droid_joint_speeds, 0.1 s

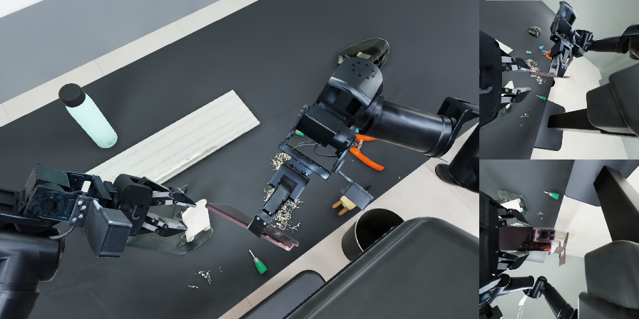R joints -24 -45 35 -108 25 -71 45, 260 -43 237, -25 83 -49, -20 45 87, 56. L joints -52 47 -58 -101 21 -26 -84, 346 64 277, -42 -65 -64, -45 76 -47, 37. Camera 171 64 821, 34 -23 -91, -57 -82 0

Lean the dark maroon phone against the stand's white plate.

[-0.06, 0.21, 0.04, 0.12, 0.06, -0.13, -0.05, 0.61, -0.17, 0.07, -0.25, 0.01, 0.08, -0.07, 0.15, 0.66]
